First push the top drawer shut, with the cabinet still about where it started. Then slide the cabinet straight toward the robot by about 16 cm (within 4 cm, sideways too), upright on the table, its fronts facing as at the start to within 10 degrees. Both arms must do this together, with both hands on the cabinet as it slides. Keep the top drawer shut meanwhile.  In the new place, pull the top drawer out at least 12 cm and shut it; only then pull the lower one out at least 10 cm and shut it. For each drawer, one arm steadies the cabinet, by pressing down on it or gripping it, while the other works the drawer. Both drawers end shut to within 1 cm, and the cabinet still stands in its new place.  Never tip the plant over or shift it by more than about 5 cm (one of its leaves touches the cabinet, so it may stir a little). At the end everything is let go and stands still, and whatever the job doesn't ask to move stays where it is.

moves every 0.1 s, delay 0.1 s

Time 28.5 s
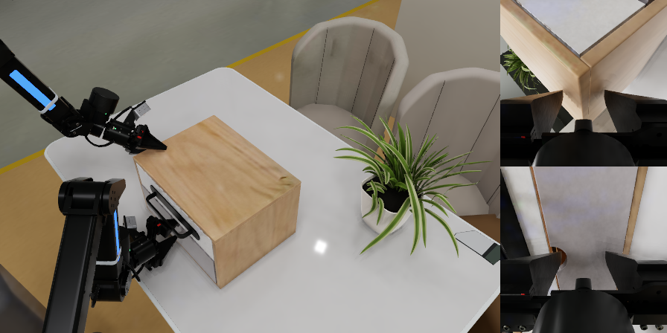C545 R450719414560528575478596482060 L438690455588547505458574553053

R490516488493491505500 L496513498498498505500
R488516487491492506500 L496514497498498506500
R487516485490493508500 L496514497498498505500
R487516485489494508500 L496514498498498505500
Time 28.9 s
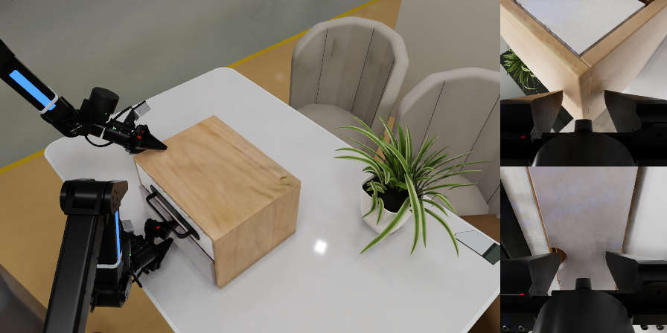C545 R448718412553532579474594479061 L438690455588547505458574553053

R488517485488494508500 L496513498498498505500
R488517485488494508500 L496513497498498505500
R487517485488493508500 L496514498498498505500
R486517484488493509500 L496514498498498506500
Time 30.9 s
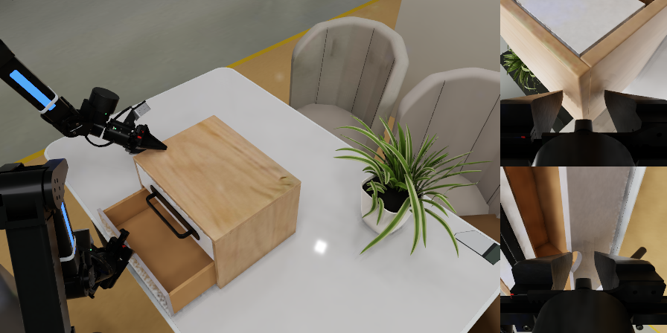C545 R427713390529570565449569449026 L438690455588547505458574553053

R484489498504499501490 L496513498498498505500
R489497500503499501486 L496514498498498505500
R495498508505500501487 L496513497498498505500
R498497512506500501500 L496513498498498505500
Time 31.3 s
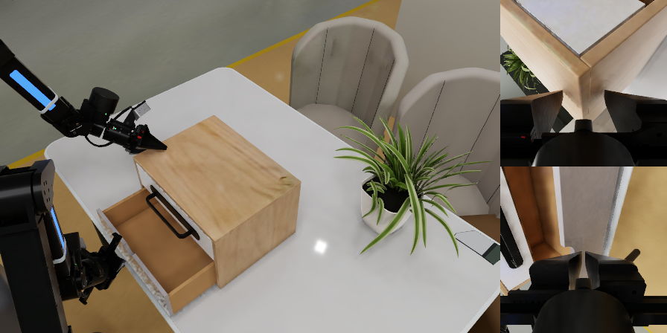C545 R424713386529572563450568446002 L438690455588547505458574553053

R498496513507499502500 L496514498498498505500
R498497513507499502500 L496514497498498505500
R496497513506499501500 L496513497498498505500
R496496513506498501500 L496513498498498505500
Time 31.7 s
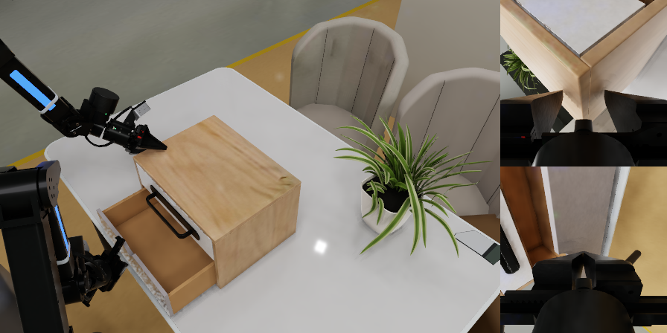C545 R425716386530571563450568447000 L438690455588546505458574553053

R495493513506498501500 L496514498498498505500
R496491512506498501500 L496514497498498505500
R495490512506499501500 L496513497498498505500
R495490511506499501500 L496513498498498506500
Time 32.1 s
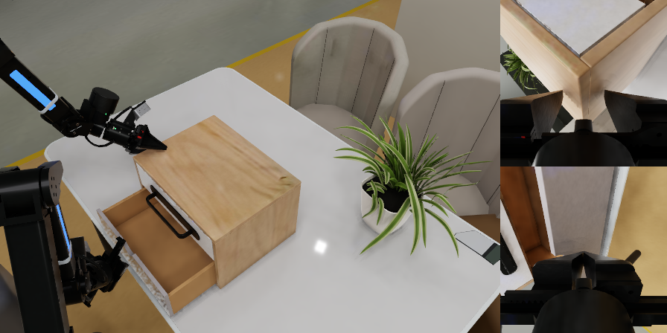C545 R425717387530571564450568447000 L438690455588546505458574553053

R496490510506499501500 L496514497498498506500
R496490510505499501500 L495514497498498506500
R497492508504499501500 L496513497499498505500
R497495505 L495514497498498505500
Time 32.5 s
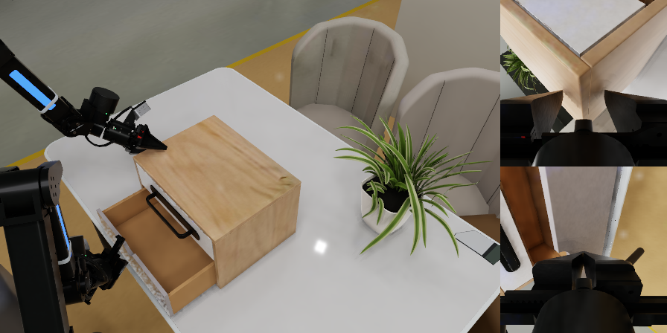C545 R425716388529569566449570449000 L438690455588547505458574553053

R498498503 L495514498498498505500
R499498502 L496514497498498505500
L496513497498498505500
L496513498498498505500
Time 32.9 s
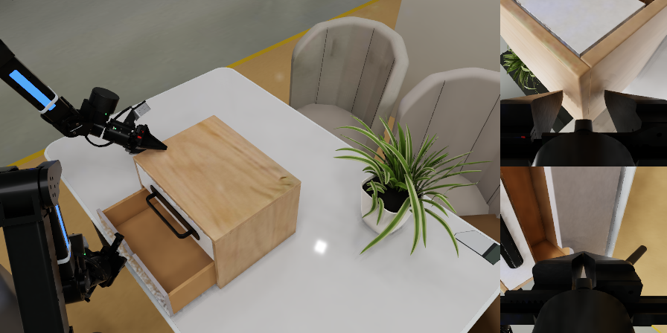C545 R424715389528568567449570450000 L438690455588547505458574553053

L496514497498498505500
L496513498498498505500
R505501504 L496513498498498505500
R511501509 L496514497498498505500
R517500515 L496514497498498505500
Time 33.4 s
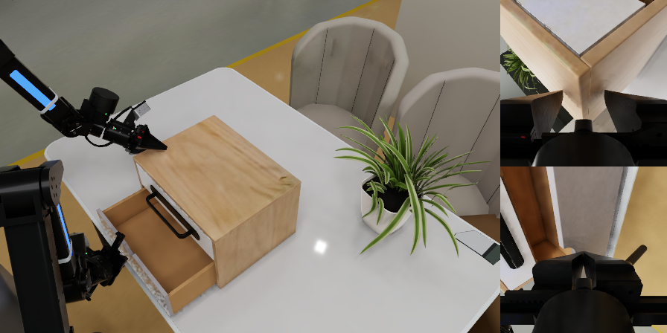C545 R425715391528569567449570450000 L438690455588547505458574553053

R520500517 L496513497498498505500
R524500518 L496514497498498506500
R525500519 L496514498498498505500
R525500519 L495514497498498506500
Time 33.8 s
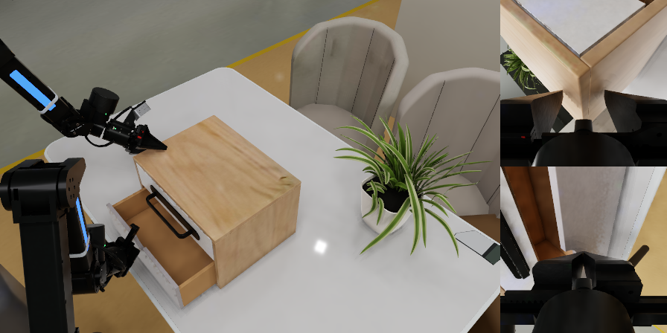C545 R432715396526569567449569449000 L438690455588546505458574553053

R525501519 L496513497498498505500
R522501516504501493500 L496514498498498505500
R519501513509501488500 L496514497498498506500
R518499514512500485500 L496513497498498505500
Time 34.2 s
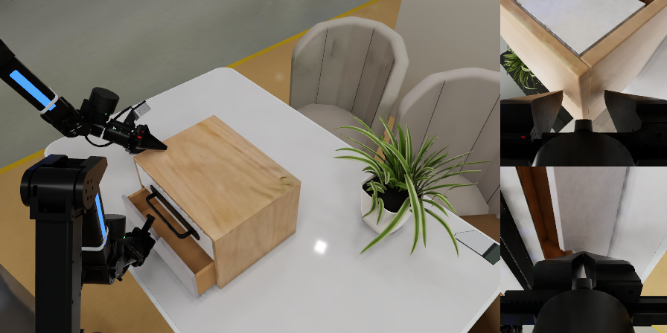C545 R439716403529566569451572451000 L438690455588547505458574553053

R520495516514501485500 L495514497498498505500
R521494515512505485500 L495514498498498505500
R520493514510507487500 L496513497498498505500
R517493512508507489500 L496513497498498506500
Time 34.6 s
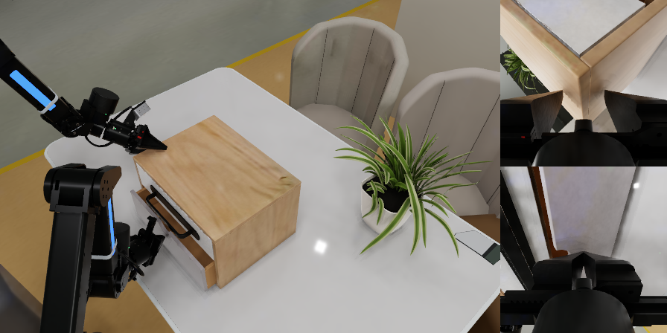C545 R444717408539552576464585461000 L438690455588546505458574553053

R511494507505505493500 L496514498498498506500
R509495505504504495500 L495515497498498506500
R509496505504504495500 L495514497498498505500
R510497505504504494500 L496513498498498505500
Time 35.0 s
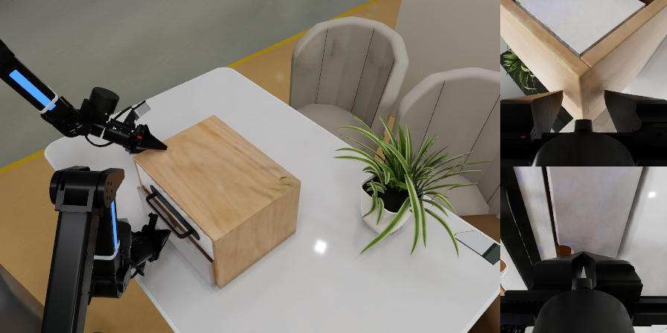C545 R447716411546544577470589467000 L438690455588547505458574553053

R510497505504504494500 L496513497498498505500
R510497505505505494500 L495514497498498505500
R510497504504505495500 L495514497498498505500
R507497502503503497500 L496514497498498505500
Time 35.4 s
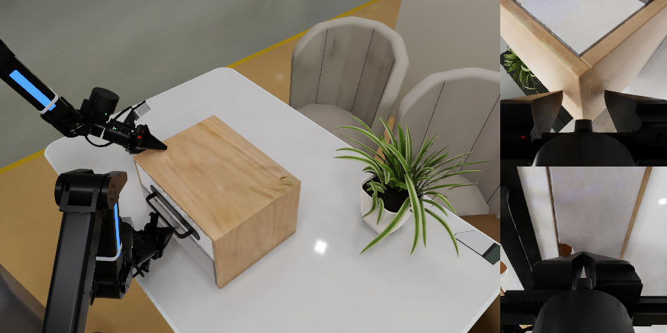C545 R449716413551538577475592471000 L438690455588546505458574553053

R505497500502502499500 L496514497498498506500
R504498499 L496513498498498506500
R504499500 L495514497498498506500
R504499500 L495514497498498505500
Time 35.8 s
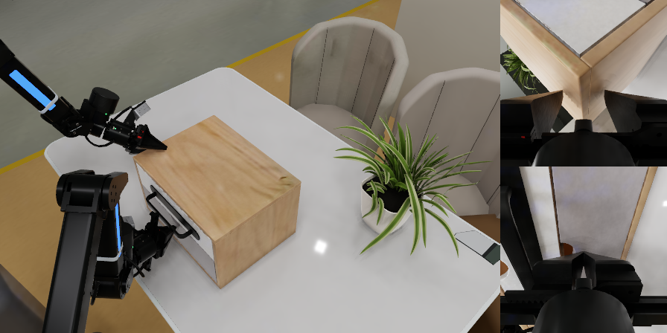C545 R449716413552536578476593472000 L438690455588547505458574553053

R504499499 L496514497498498505500
R503499499 L496514498498498505500
R503499499 L496514497498498505500
R503499499 L496513497498498505500
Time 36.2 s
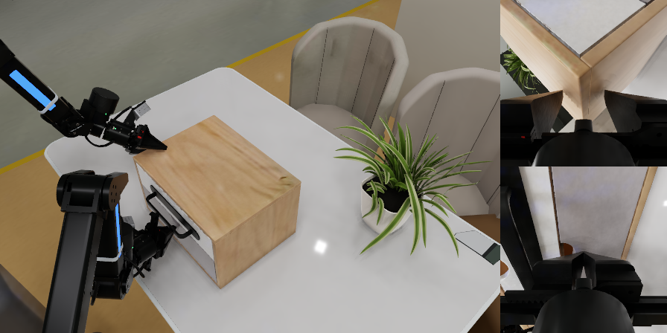C545 R449716413552536578476593473000 L438690455588547505458574553053

R503499499 L496513497498498505500
R503499499 L495514497498498505500
R503499500 L496514497498498505500
R502499500 L496513497498498506500
R502500499 L496513497498498506500
R502500499 L495514497498498506500
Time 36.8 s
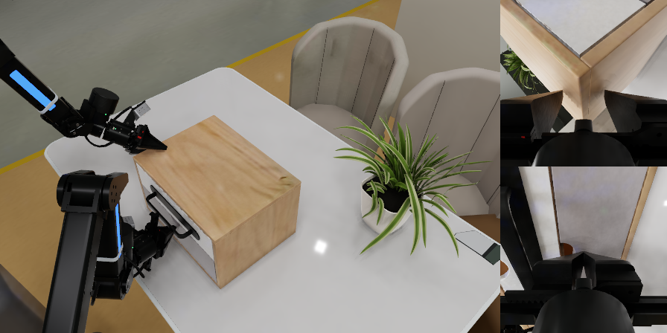C545 R449716413552536578476593473000 L438690455588547505458574553053

R502499499 L495514497498498505500
R502500499 L495514497498498505500
R502500499 L495514497498498505500
R502500499 L495514497498498506500
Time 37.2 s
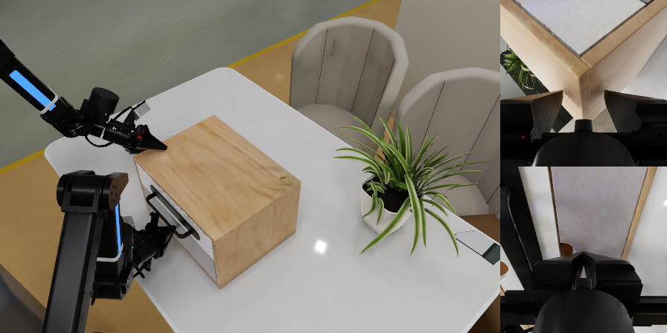C545 R449716413552536578476593473000 L438690455588546505458574553053

R502500499 L496514497498498506500
R502500499 L495515497498498506500
L495514497498498506500
L495514497498498505500
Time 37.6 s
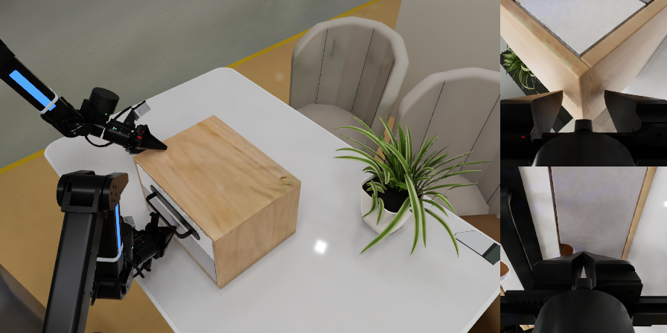C545 R449716413552536577476593473000 L439690455588547505458574553053

R493498492497496505514 L496508499498498506514
R484497483495491511507 L497502500498498505505
R475496476494489513519 L494492499498499505509
R465498474494487513513 L491480499
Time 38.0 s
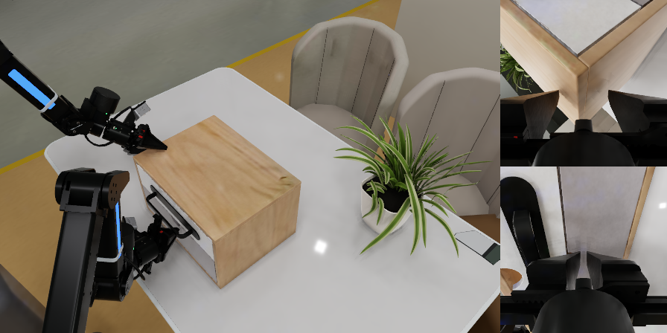C545 R451713407552540575471591472010 L438691455586551507453572551062

R466500476494489511510 L491476500
R471496475493490512532 L493464503502503496509
R475492472491491513530 L493455505503504493509
R477492472491492513519 L493454505503504493505
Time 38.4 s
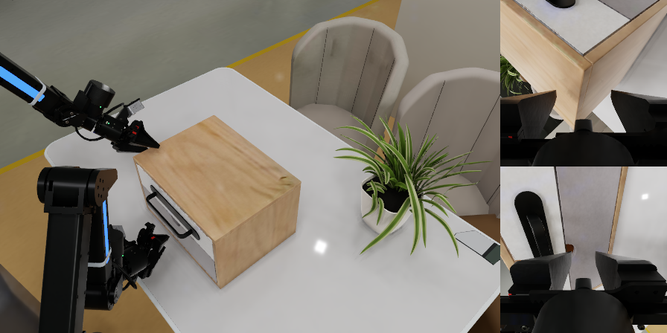C545 R447709397546550574463586465039 L432687454582557505448571548072

R478499482493492510500 L498466503503504494500
R479495473490491513534 L495459503503504494509
R479485461487491518533 L489447504503504493509
R481491470490492515521 L494452506503503492506
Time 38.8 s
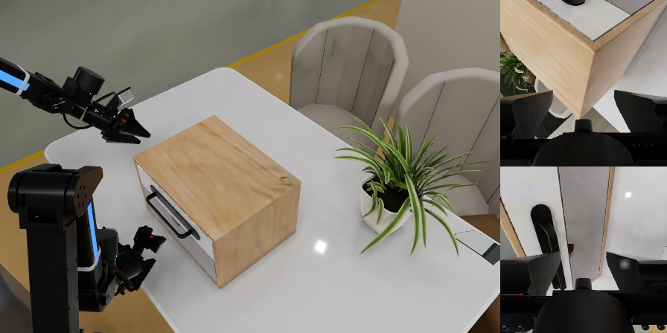C545 R446702387540559570454579460070 L427677455582557504448571548080

R480508485492492510505 L502470503503503493500
R481514494494491506500 L506484500503503495500
R482507500498492506500 L507483501503503494500
R483505501498492505500 L508482502504503493500
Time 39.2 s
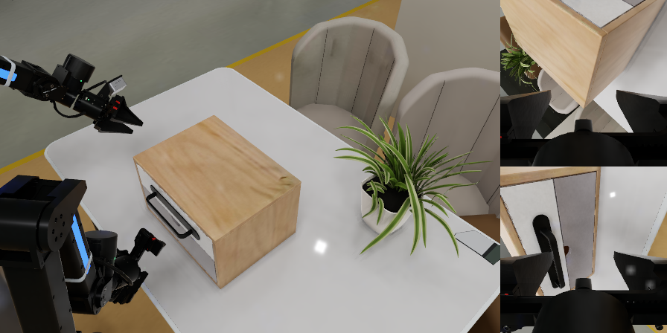C545 R445701380536566566449573454083 L424672456582557504449571548083

R483505502498492505500 L508482503504503493500
R486504501499493504500 L507484503504502494500
R490503500499495503500 L504489502502501496500
R494501501500497501500 L502495501
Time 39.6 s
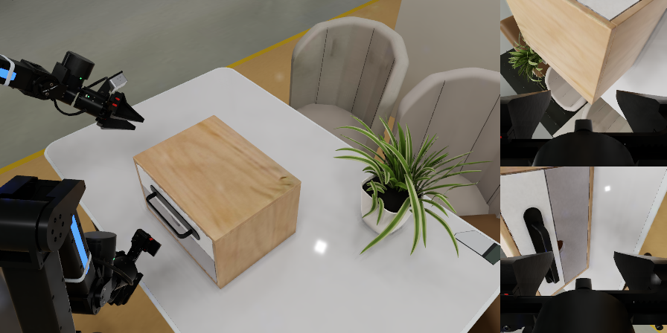C545 R442702381530568567449571451083 L426669456585553503453572551083

R497500501 L501498500
hold
hold
hold
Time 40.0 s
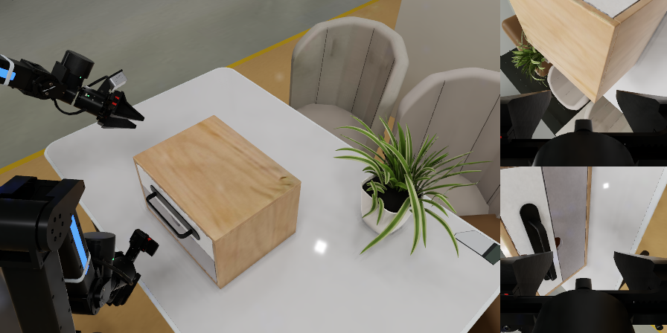C545 R441702381528569567450570450083 L426668456586552503454573551083

hold
hold
hold
hold
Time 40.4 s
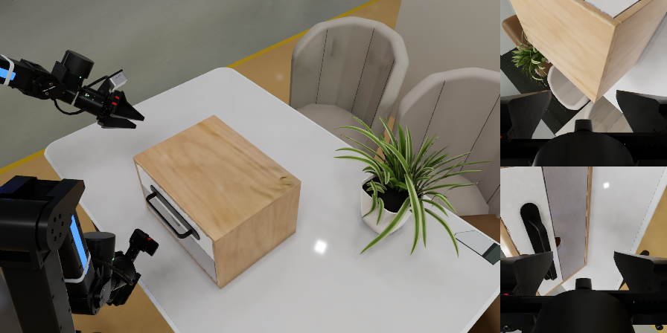C545 R441702381528568567450570450083 L426668456586551503454573551083

hold
hold
hold
hold
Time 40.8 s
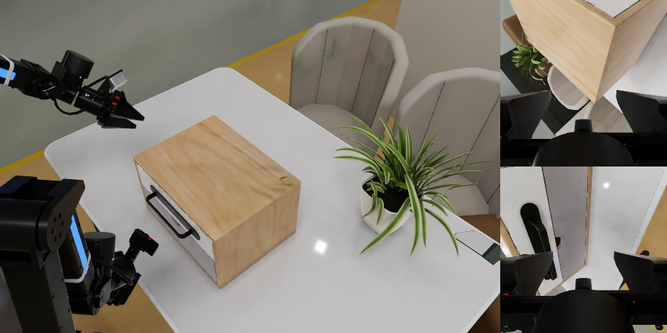C545 R441702381528568567450570450083 L426668456586551503454573551083

hold
hold
hold
hold
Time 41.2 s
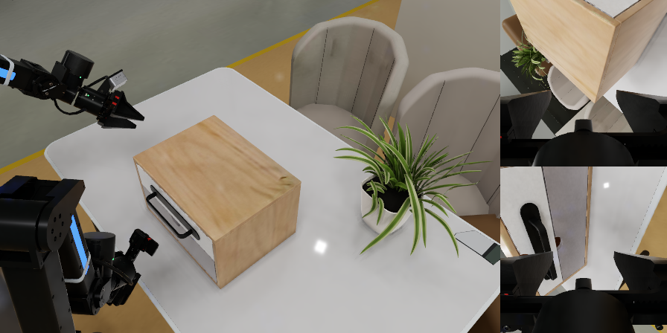C545 R441702381528568567450570450083 L426668456586551503454573551083

done
